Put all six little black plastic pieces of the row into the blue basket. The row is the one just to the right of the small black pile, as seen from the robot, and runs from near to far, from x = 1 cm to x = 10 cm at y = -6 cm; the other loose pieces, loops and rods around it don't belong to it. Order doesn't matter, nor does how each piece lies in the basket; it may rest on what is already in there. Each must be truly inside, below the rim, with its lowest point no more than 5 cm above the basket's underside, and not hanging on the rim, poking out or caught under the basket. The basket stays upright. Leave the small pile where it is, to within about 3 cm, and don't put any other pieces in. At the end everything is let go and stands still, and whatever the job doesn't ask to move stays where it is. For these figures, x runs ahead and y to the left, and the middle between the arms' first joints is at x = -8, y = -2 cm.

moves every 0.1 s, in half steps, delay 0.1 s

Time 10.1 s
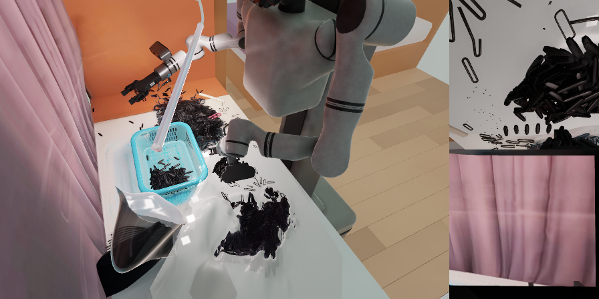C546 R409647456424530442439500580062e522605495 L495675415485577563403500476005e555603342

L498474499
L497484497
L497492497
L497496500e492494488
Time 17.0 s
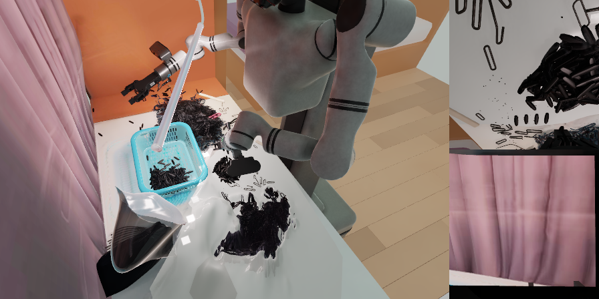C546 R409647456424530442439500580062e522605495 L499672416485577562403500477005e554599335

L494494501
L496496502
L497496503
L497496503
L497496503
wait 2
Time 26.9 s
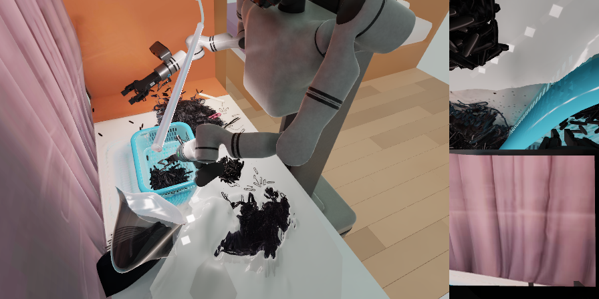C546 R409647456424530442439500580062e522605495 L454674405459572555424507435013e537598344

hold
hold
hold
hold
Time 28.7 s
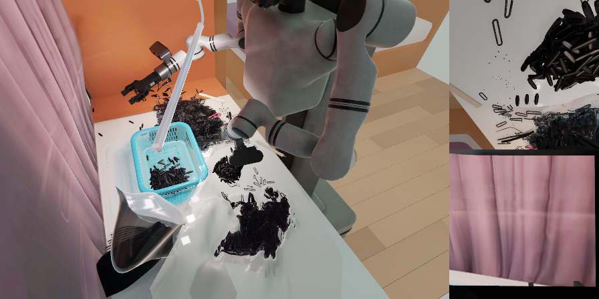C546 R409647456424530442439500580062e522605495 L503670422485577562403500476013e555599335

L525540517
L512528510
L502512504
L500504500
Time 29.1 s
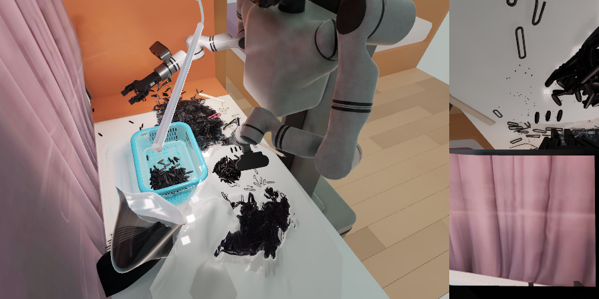C546 R409647456424530442439500580062e522605495 L506675423485577562403500477013e558601338

hold
hold
L498508493
L499514486
L501514483
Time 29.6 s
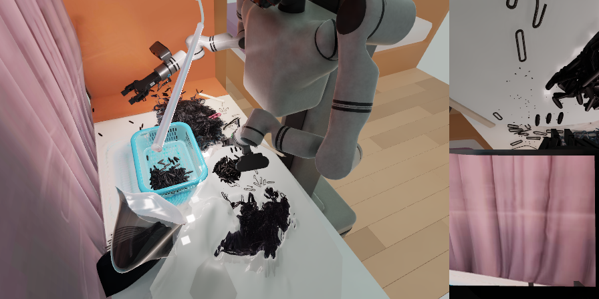C546 R409647456424530442439500580062e522605495 L506677422485577562403500477013e559601338

L503514484
L502512488
L503508490
L502506491
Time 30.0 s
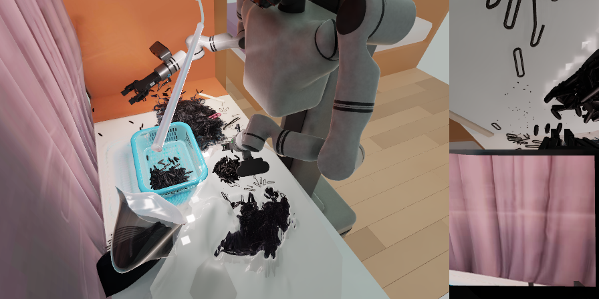C546 R409647456424530442439500580062e522605495 L506678420485577562403500477013e559600337

L502508491
L502506494500500500495
L501504496500500500495
L501504496498500499495
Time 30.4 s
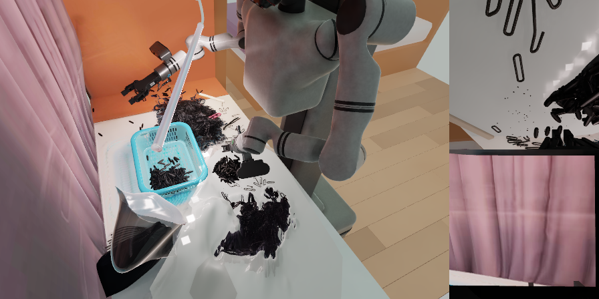C546 R409647456424530442439500580062e522605495 L506679419485576563403500477007e559600336

L500504497498500499495
hold
hold
L500494500
L499486504500500500506
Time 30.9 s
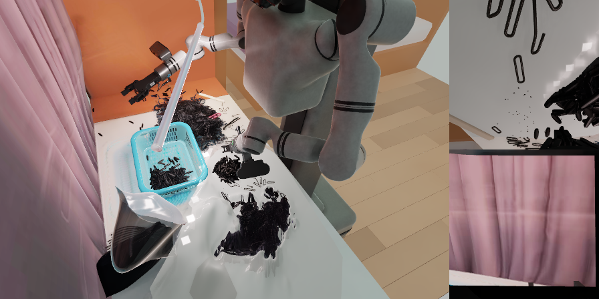C546 R409647456424530442439500580062e522605495 L507679419485577562403500476005e559600336

L499474504
L496466502
L496472499
L498482499
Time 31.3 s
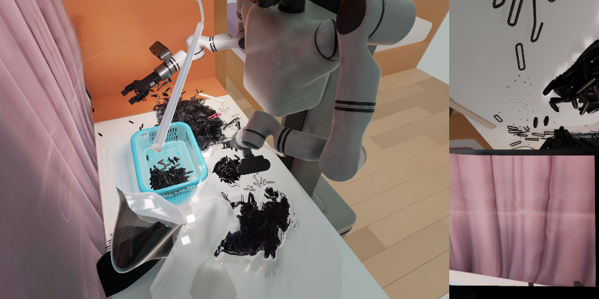C546 R409647456424530442439500580062e522605495 L506673420485577563403500476005e559599335

L500490500
L499494502
L499496502
hold
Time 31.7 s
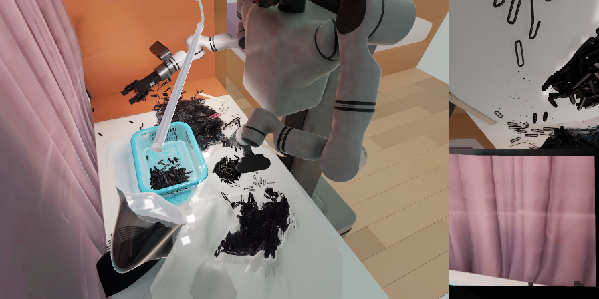C546 R409647456424530442439500580062e522605495 L506672420485577562403500477005e558599334

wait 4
L491486495
L484474492
L453454482499498504500
L426438473498496506500
L399440469497492510500
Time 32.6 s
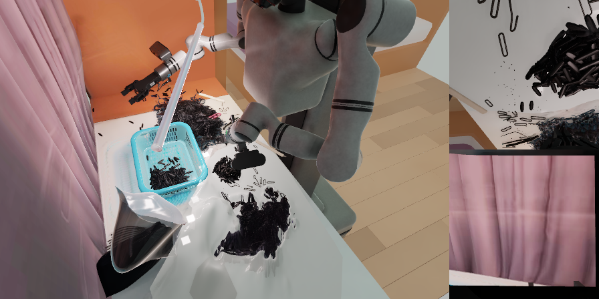C546 R409647456424530442439500580062e522605495 L496663416482576562403498474005e553597333

L389452469497490513500
L379478465496486517500e461502520
L374498467495484519500e469512532
L390536477496484517500
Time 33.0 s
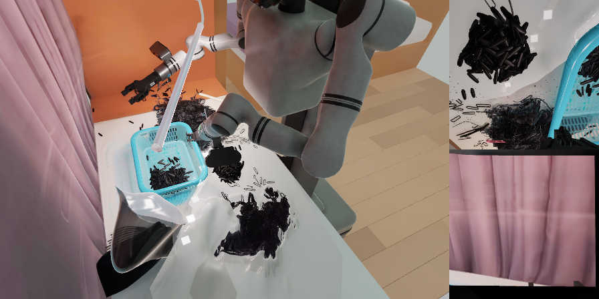C546 R409647456424530442439500580062e522605495 L467658407464575556409483463005e544596335

L396560482498484519500
L425572488500488510500
L446564497501494506500
L468544505
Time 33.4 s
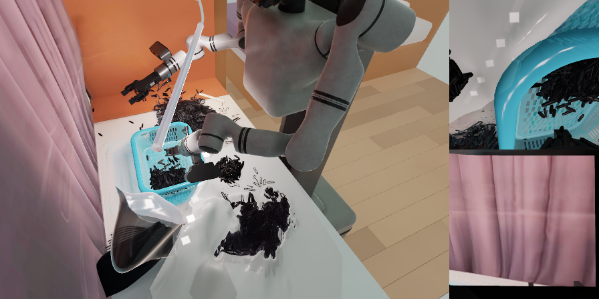C546 R409647456424530442439500580062e522605495 L453672403455573551413476458005e539598342

L481526508
L491510505502500501514
L497504503502500501508
Le494492488
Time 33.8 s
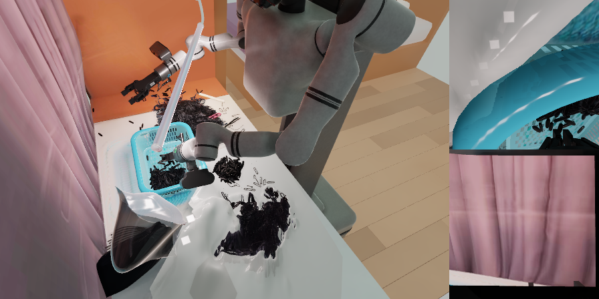C546 R409647456424530442439500580062e522605495 L451674404454572552413475458014e536598344

Le494492488
L497500495
hold
L504502501
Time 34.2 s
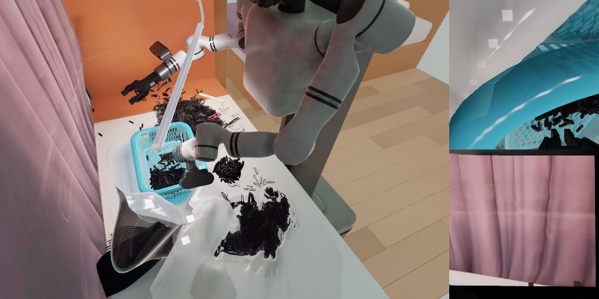C546 R409647456424530442439500580062e522605495 L450674404454572552413475457013e536598343

hold
hold
hold
hold
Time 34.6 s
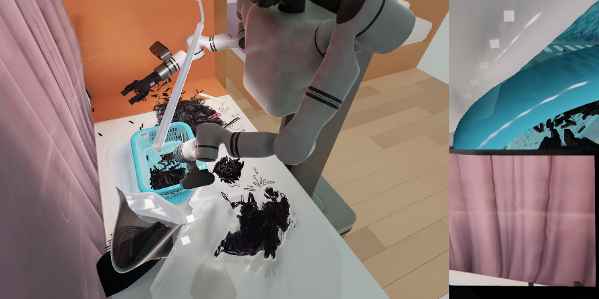C546 R409647456424530442439500580062e522605495 L451675404454572552413476457013e536597343

L506486502
L513474506
L535452508500502497500
L552434512499504494500
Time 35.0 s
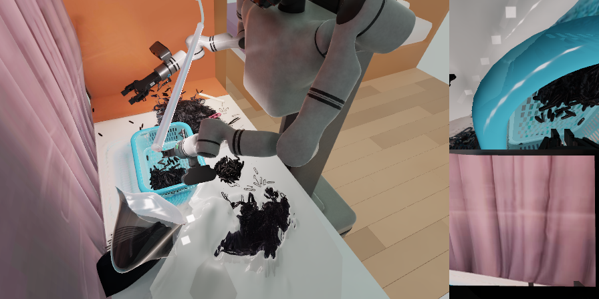C546 R409647456424530442439500580062e522605495 L454668406455572553413478457013e538597340

L579434518498512490500
L605444523500516484500
L620474530501516483500
L624502531501516483500
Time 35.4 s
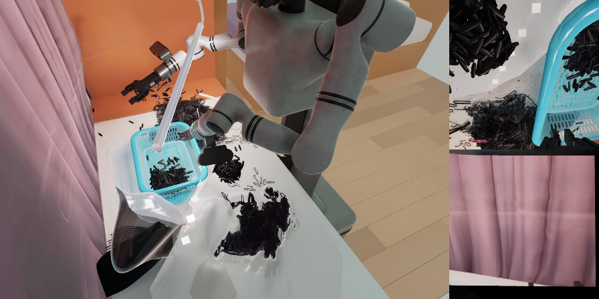C546 R409647456424530442439500580062e522605495 L478656414470575559406488467013e546596334

L624528534501514483500
L617542534501512486500e563528521
L600554532502508488500e566532530
L585556535503504490500
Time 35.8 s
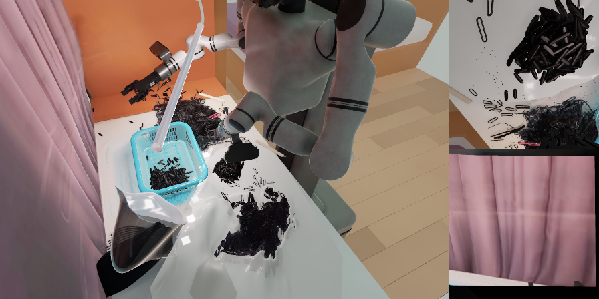C546 R409647456424530442439500580062e522605495 L499664420482577561403497475013e554599335

L558554527502502494500
L540550517
L521534512
L509522508
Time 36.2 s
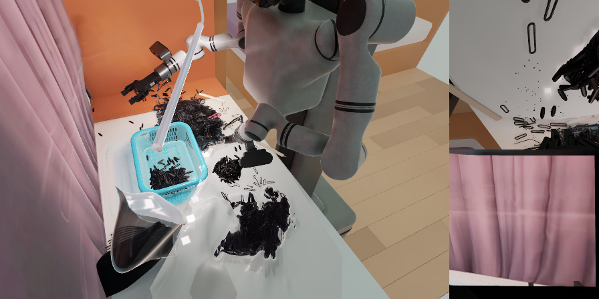C546 R409647456424530442439500580062e522605495 L509674424484577562403500476013e562602339

L502510504
L502504501
hold
hold
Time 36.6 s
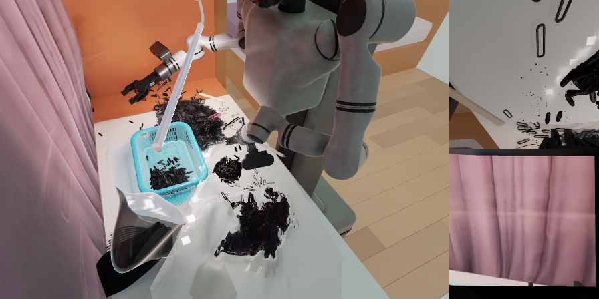C546 R409647456424530442439500580062e522605495 L509675425484577562403500476013e563602339

L502508494
L506514487
L507516482
L505514484
L504512488
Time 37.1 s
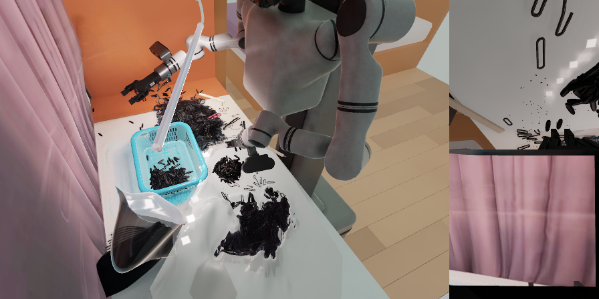C546 R409647456424530442439500580062e522605495 L510678422484577562403499476013e563601338

L504510488
L503506490
L502506491
L502506494498500499495
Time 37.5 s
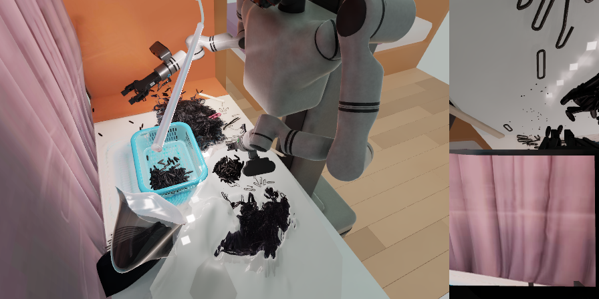C546 R409647456424530442439500580062e522605495 L510678421484576563403499476013e564601338

L502506494498500499495
L502506494498500499495
L501506496500500500495
L501504496
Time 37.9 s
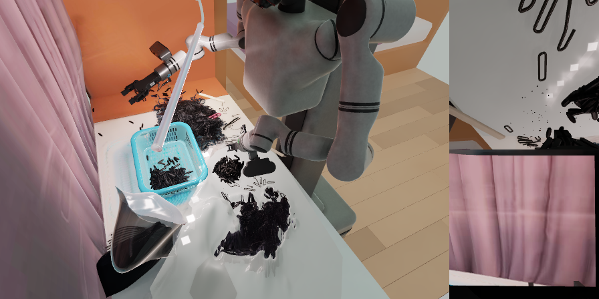C546 R409647456424530442439500580062e522605495 L511679421484576563403500476004e564601337

L501504496
L501496498
L500488503498502499506
L497474503
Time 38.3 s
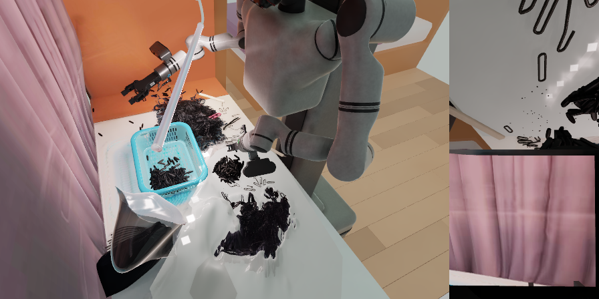C546 R409647456424530442439500580062e522605495 L511678421485577562403501476004e564601337

L493464505
L496472502
L497480500
L497488503
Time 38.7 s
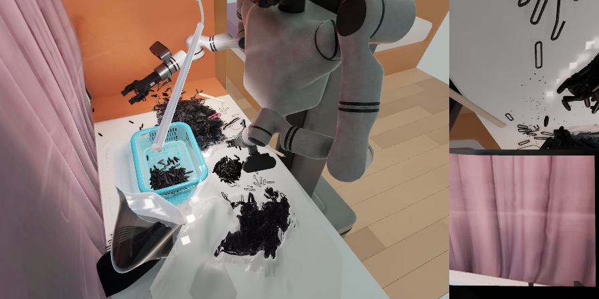C546 R409647456424530442439500580062e522605495 L510673420485577562403501476005e563600336

L497494503
L499496504
L499496504
L499496504
L499496504
L499496504
